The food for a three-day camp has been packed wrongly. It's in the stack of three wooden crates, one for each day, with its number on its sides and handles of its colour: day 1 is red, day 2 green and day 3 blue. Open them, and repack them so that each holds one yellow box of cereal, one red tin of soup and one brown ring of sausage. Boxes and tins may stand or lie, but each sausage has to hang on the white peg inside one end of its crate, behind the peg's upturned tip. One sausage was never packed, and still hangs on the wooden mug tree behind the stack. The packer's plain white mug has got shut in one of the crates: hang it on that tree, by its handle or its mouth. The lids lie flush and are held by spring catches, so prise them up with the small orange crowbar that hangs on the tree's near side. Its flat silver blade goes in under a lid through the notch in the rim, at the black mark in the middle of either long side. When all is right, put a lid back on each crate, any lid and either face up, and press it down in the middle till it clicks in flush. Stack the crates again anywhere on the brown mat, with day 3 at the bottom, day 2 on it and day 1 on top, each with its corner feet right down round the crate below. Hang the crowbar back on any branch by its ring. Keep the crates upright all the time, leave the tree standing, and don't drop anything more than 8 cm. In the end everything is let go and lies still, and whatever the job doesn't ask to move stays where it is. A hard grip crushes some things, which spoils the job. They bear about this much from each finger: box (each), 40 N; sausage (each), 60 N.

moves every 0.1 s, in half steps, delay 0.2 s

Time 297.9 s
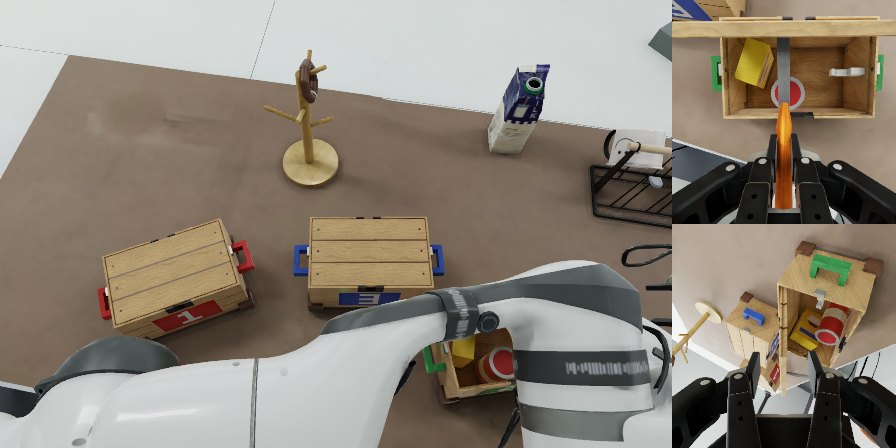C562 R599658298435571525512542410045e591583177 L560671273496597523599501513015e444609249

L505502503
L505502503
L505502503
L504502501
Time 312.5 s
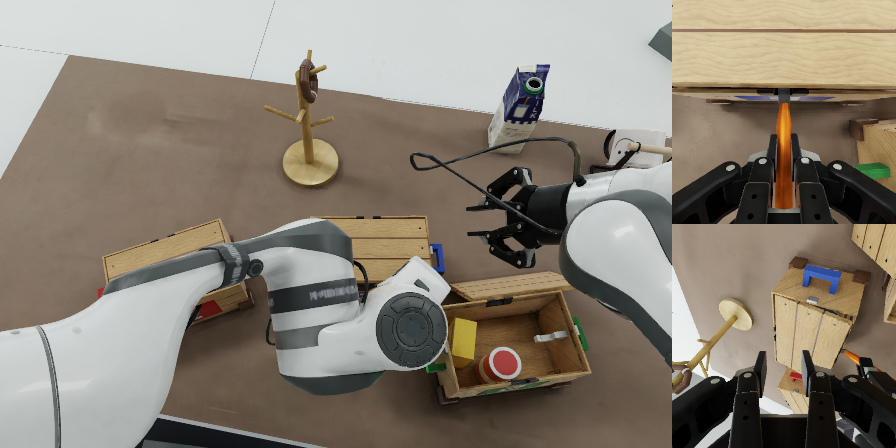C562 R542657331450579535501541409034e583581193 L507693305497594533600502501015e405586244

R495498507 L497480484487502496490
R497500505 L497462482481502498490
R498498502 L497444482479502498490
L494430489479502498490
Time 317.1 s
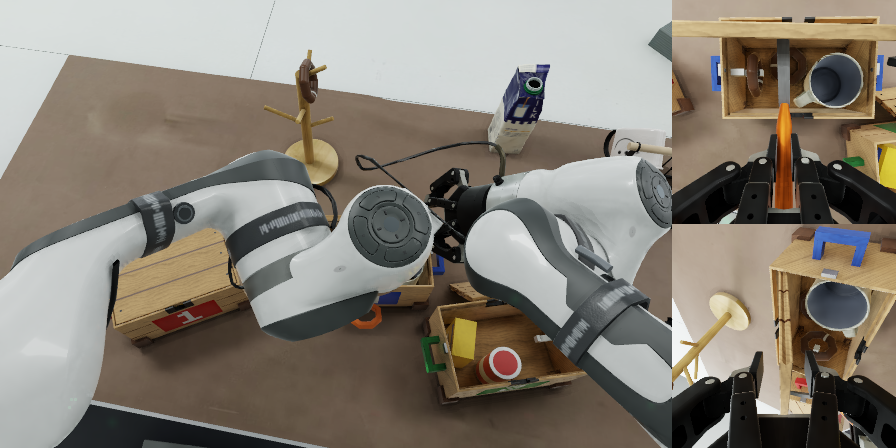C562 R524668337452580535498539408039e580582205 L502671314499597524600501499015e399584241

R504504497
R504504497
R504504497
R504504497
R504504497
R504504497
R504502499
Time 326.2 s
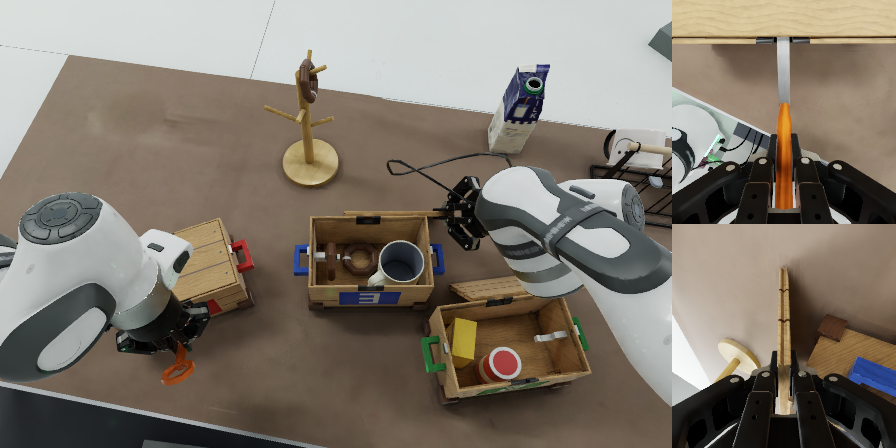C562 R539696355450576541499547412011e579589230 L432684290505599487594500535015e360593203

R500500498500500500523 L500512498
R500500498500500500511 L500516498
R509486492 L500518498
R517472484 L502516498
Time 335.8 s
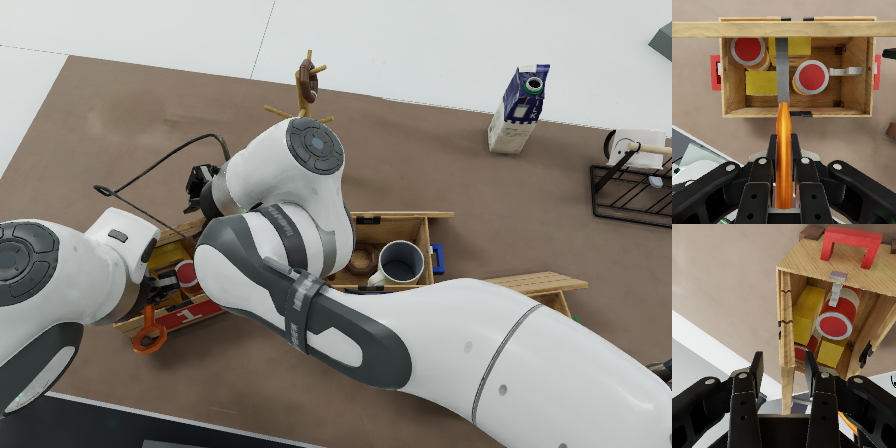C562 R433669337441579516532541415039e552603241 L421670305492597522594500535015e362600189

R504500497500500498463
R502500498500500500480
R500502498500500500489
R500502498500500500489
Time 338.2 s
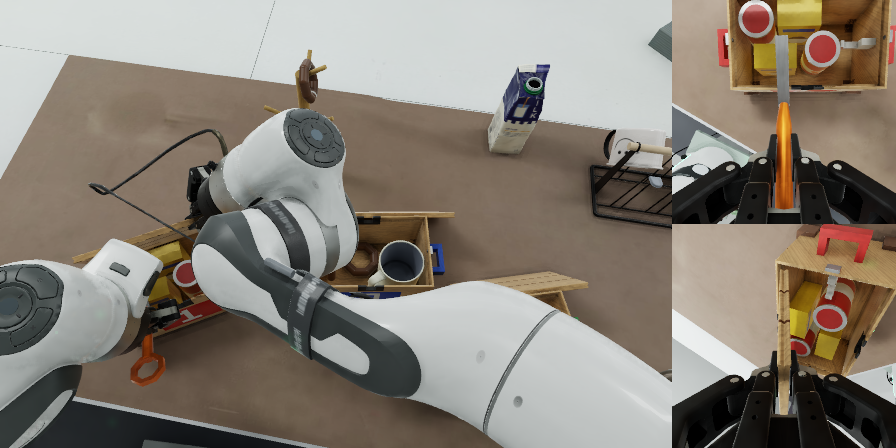C562 R434663335442580515533540415011e553601239 L421671294490597521594502534015e358607182

R548530629510498508490 L498500480
R518566613508496509490 L501500484
R486590596504496511490 L503500485
R464598574504496511490 L504498487
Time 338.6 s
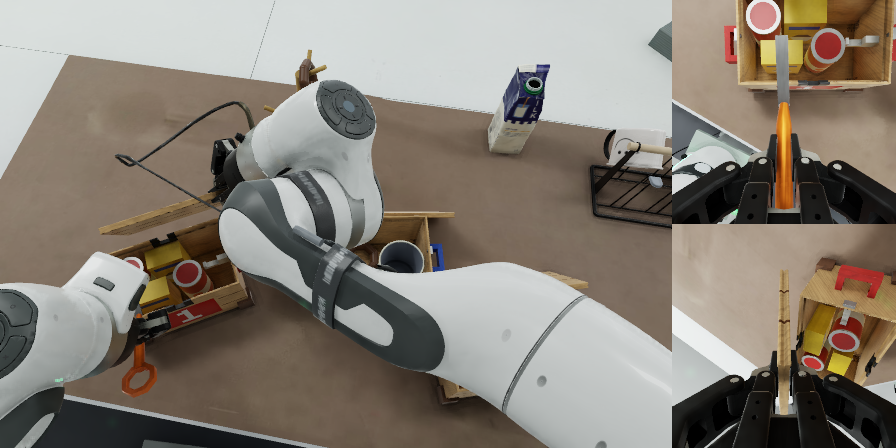C562 R444663347443580520532544416011e555602241 L420671291491597523594500535015e355612179

R457598559503496514490 L502498489
R460590545503496514490 L499496494
R466582533503496514490 L497498496
R472564524503498514490
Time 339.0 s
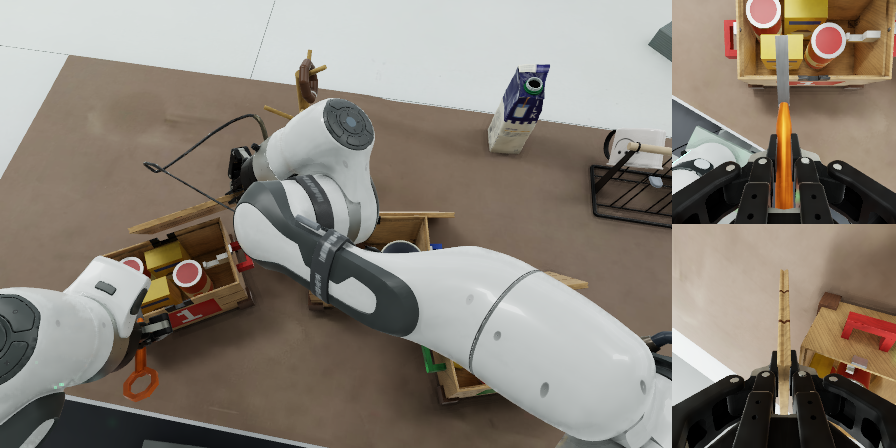C562 R445681355444580520532544416011e552610249 L420671290491597522594500535015e354613179

R476550521503498514490
R479534516502498512490
R484524511502498512490
R485518507502496510490
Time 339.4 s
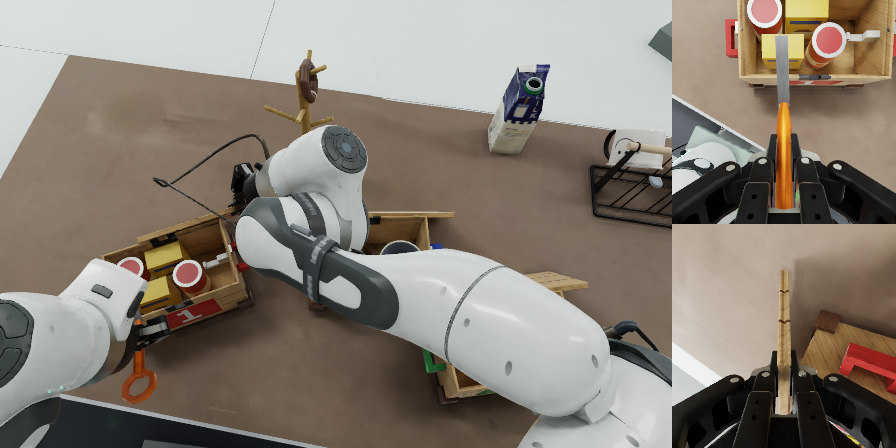C562 R443693357443579520532544416011e550615252 L420670289492597523594500535015e353614178

R489518504502496510490
R489514504502496508490
R489510504500496508490
R489508504500496508490
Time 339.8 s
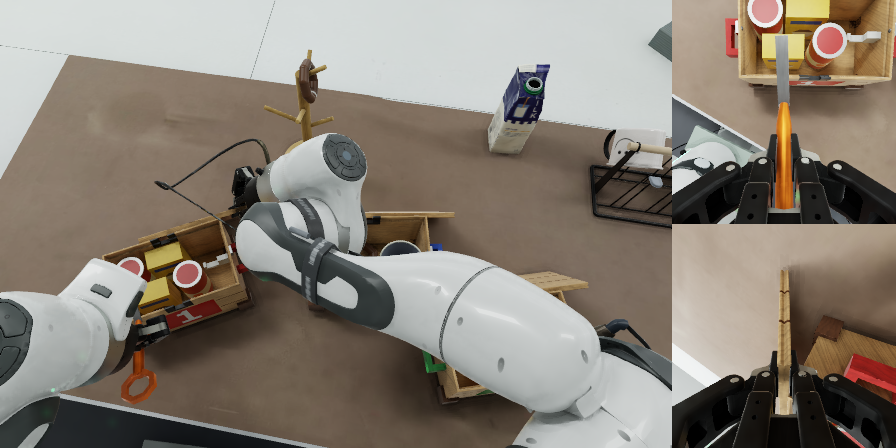C562 R443696357442579521531546417011e549616253 L420671289492597523593499536015e353614178

R489508504500496508490
R489508504500496508490
R489508504500496508490
R491506506500496508490
R493502507
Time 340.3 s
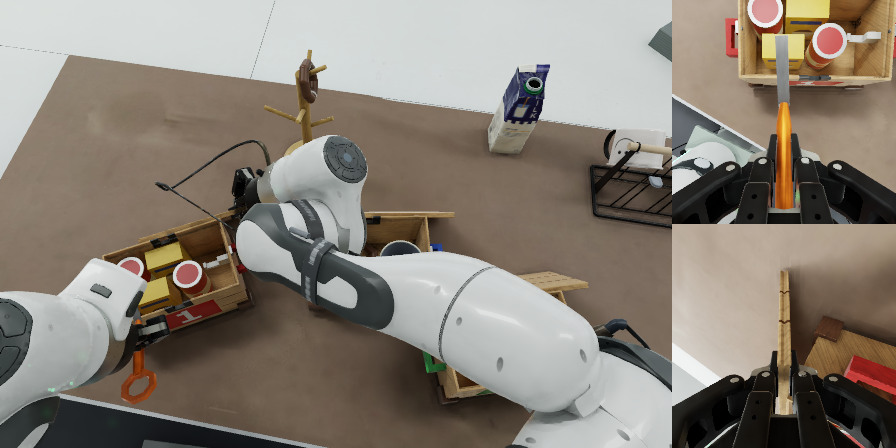C562 R442696357441578521531546417011e549617253 L420671289492597523593499536015e353614178

R495500507
R495500507
R495500507
R495500507
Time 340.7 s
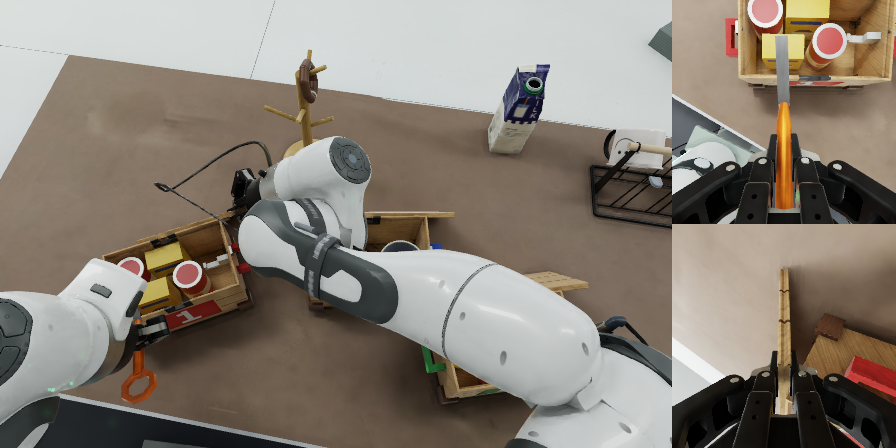C562 R442696357439577520531546417011e550617254 L420671289492597523593499536015e353614178

R497500507
R497500507
R499500506
R501500504
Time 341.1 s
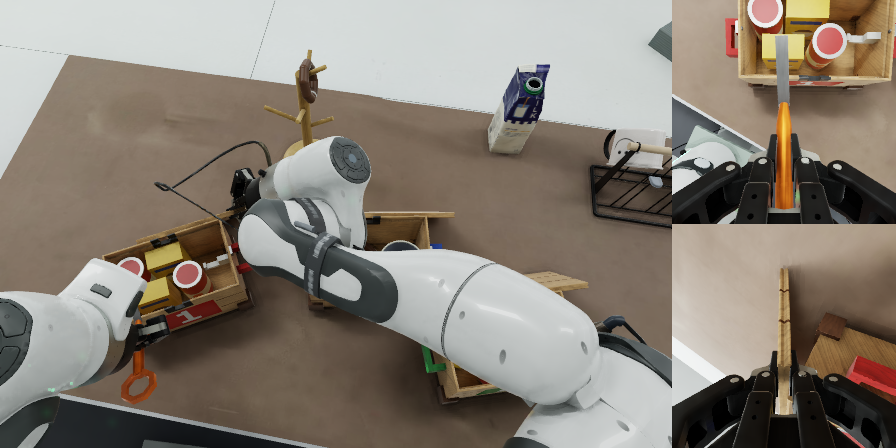C562 R441697357438576520531547417011e550618254 L420671289492597523593499535015e353614178

hold
hold
hold
R502500500502500498523
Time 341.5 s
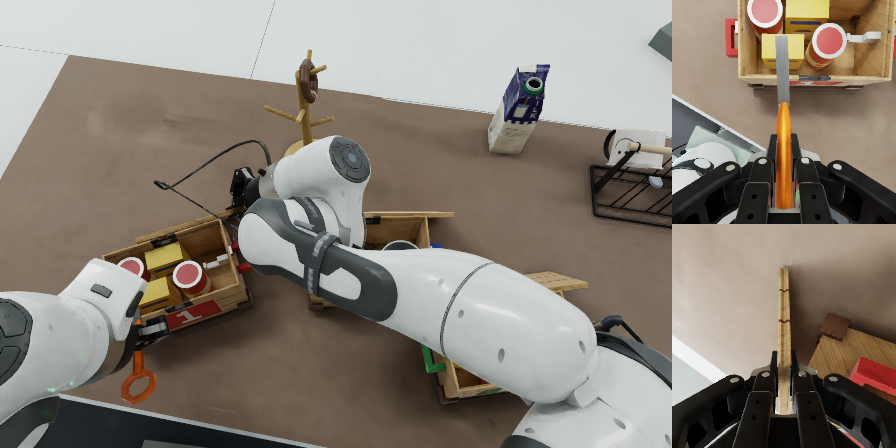C562 R441697357438576520531547417011e550618255 L420671289492597523594499535015e353614178

R502500500502500498523
R502500502502500498523
R502498502502500498511
R502494502
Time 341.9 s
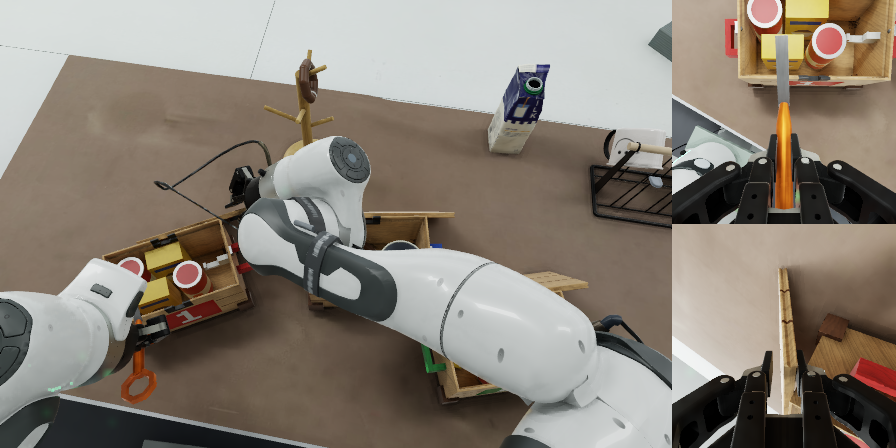C562 R441697357438576520531546417028e550618255 L420671289492597523594499535015e353614178

R500494500
R500494498
R500496498
R502498498
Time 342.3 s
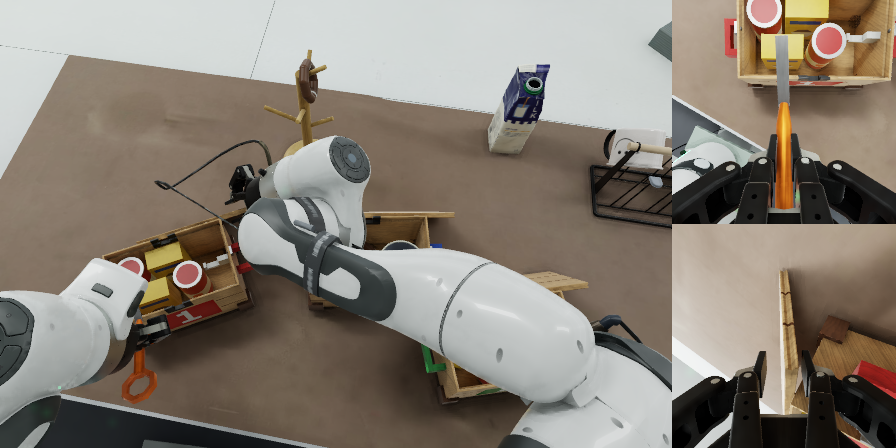C562 R441697358438576520531547417034e550619255 L420671289492597523594500535015e353613178

R504498497
R506500497
R504500497
R504500497
R515486493 L509498515494518501490
R527472491 L518500527488536502490
R548446483 L535504552478566504490
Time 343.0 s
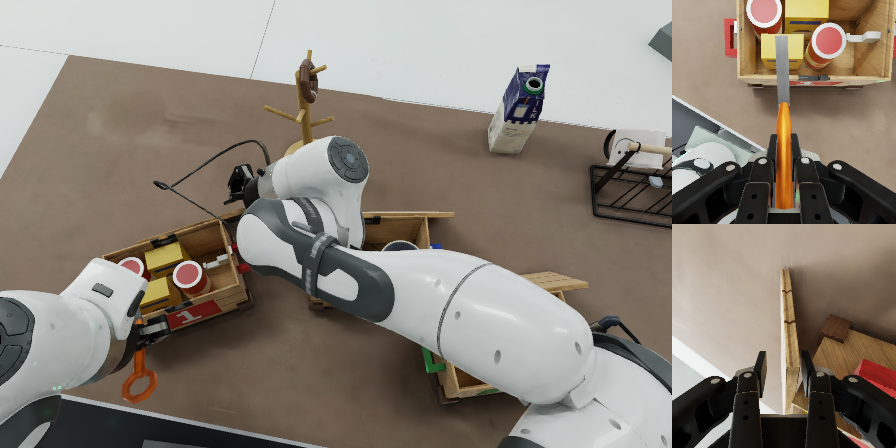C562 R441697358438576520531547417034e550618254 L420671289492597523594500534015e353613179

R568428470 L549508572471590508490
R606422449492512491500 L562510588464610513490
R635420429487522484500 L568514599463620519490
R658426410484534479500 L572514606464624525490
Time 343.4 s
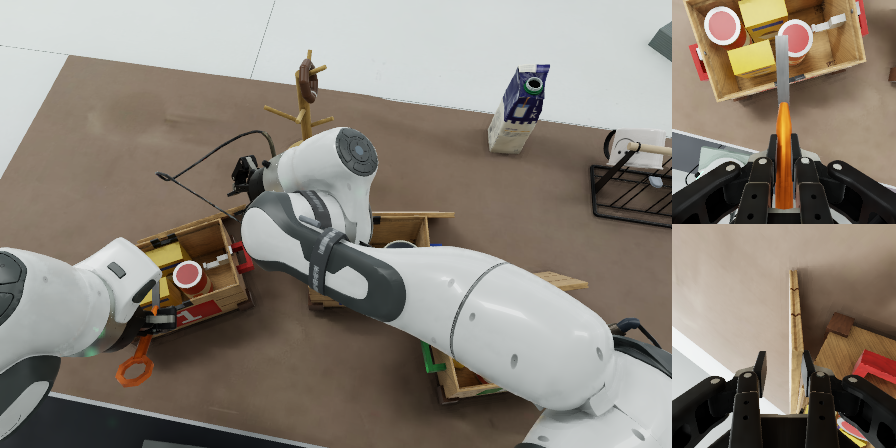C562 R445690359439576523530549418034e552613252 L424670296500599516600500501015e355605188

R673432397481542473500 L573514612469626528490
R678440390480546471500 L571512612474628534490
R678444388478548472500 L568510609477628539490
R676448390476548472500 L563506606484628544490
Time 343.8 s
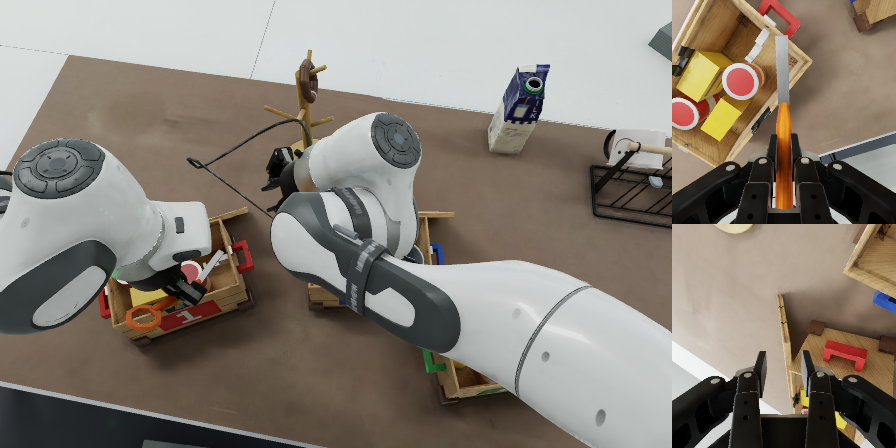C562 R465677352450582527521542412034e560598239 L434672310498600500580501441015e363588215

R673448393475548474500 L563502604488628545490
R668450398475546476500 L563498604495628546490
R660450403477546478500 L561496602499628547490
R629462418480538483500 L563494602507628547490
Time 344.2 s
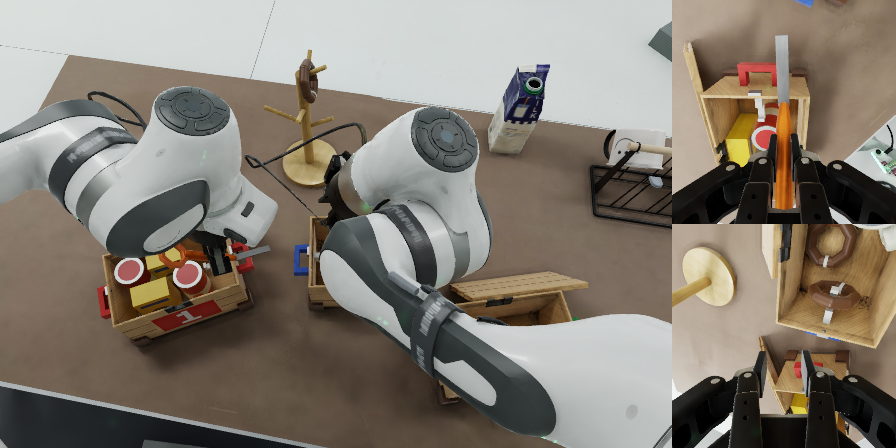C562 R490667340469591527504530405034e569587222 L444675326480598499526504404015e381583236

R601472433485530487500 L564494600513628544490
R563490455490518492500 L569494601520628539490
R535504471495510493500 L570496598523628534490
R517512482497506496500 L570494596530628531490
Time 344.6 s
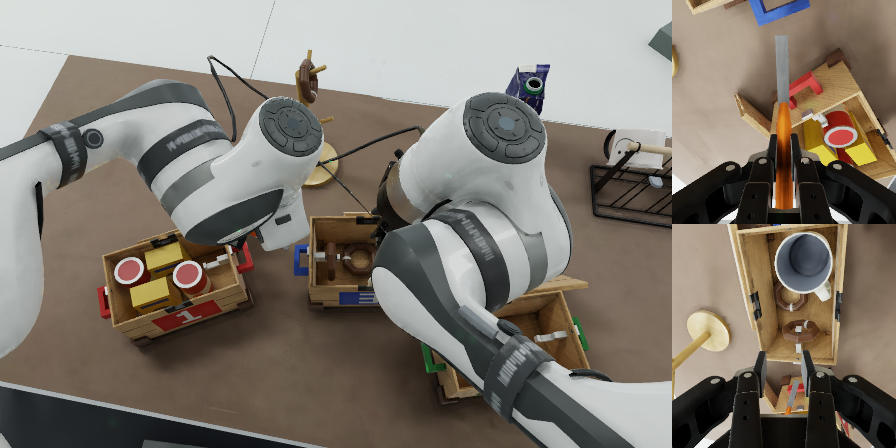C562 R508659330481595523489522403034e577583210 L453676342466592520460505408015e393583245

R509512486497504496500 L566498589534628526490
R510510488 L565504581535628524490
R508508488 L560506578535628522490
R506506489 L549516574528608519490
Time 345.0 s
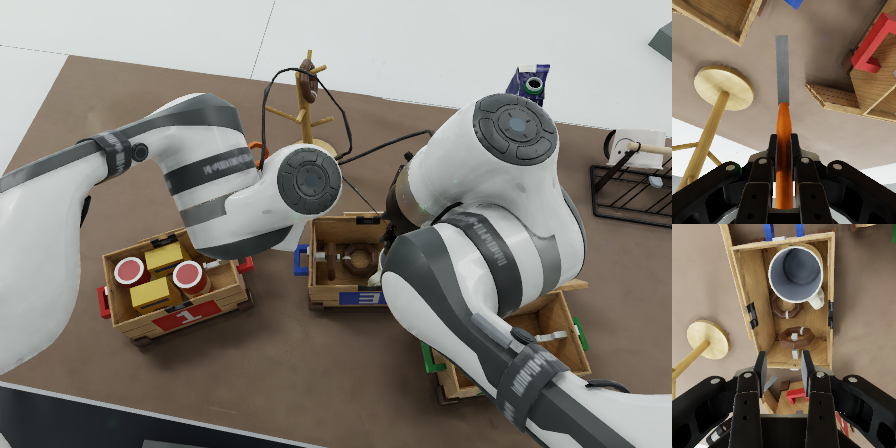C562 R510659329482596523487521403034e578582208 L464675360478582553412507453015e396584248

R504502491 L545524573523586516490
R502498491 L535534563514554511490
R503496493 L535538552507532507490
R501496496 L533526534505516505490
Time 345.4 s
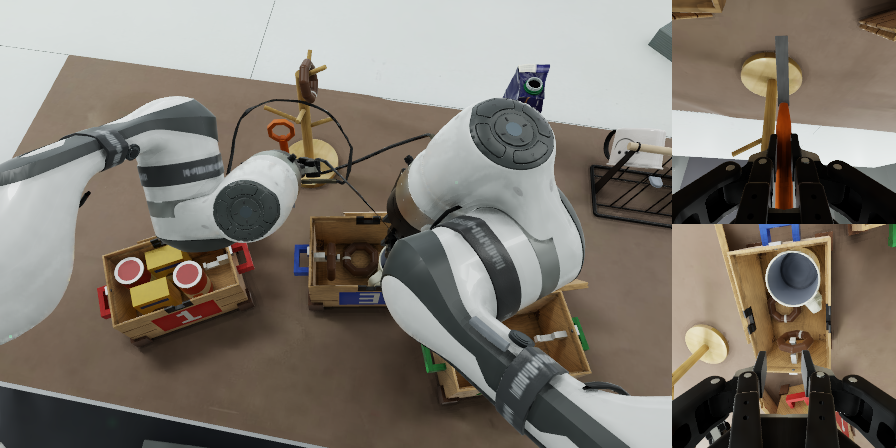C562 R511660328483596522486520403034e578582208 L470676372503573569400503501015e395584250

L532510518505510503490
L528498507506508501490
L522490498506508501490
L519488494506506501490
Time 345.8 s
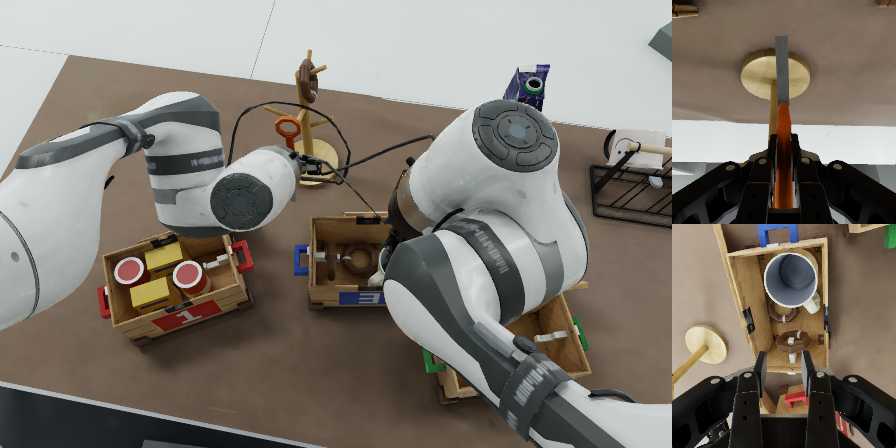C562 R511660327483596522486520403034e578582207 L471682379508572569401500512015e400587257

L517490493504506499490
L515492493
L513494491
L507496493
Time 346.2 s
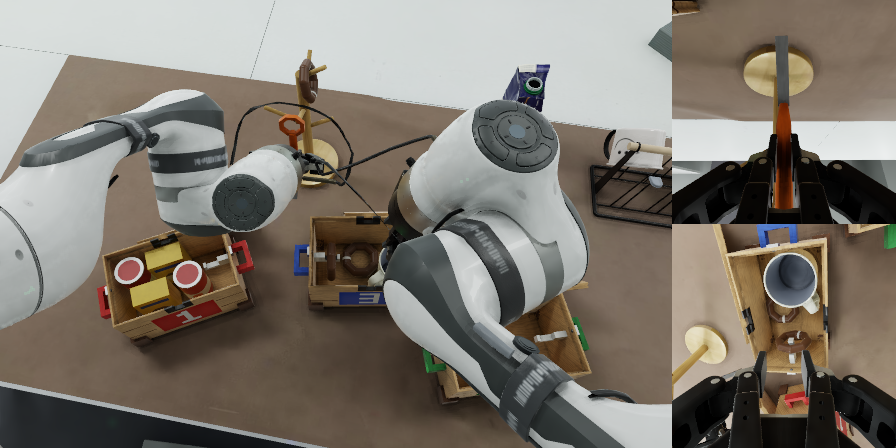C562 R511660327483596522486520403034e578582207 L473682380509571570401499514015e400587257

L503498495
L499498496
L498498498
L496498499
